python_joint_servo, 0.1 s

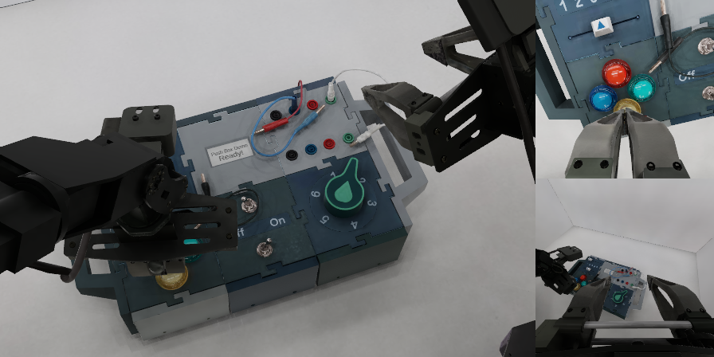R joints 20 -45 61 4 17 -4, 272 -188 287, 76 32 -56, 38 -93 -2, 70. L joints -45 10 31 1 48 -32, 242 57 105, 2 -1 -100, -25 -97 0, 0. Camera -18 30 750, 45 -14 -88, -30 -95 0
right.servo_j([0.348, -0.777, 1.060, 0.069, 0.305, -0.077])
right.gripper.move(0.070)
left.servo_j([-0.787, 0.170, 0.546, 0.022, 0.830, -0.553])
left.gripper.move(0.000)

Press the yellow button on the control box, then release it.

left.servo_j([-0.797, 0.187, 0.549, 0.026, 0.825, -0.561])
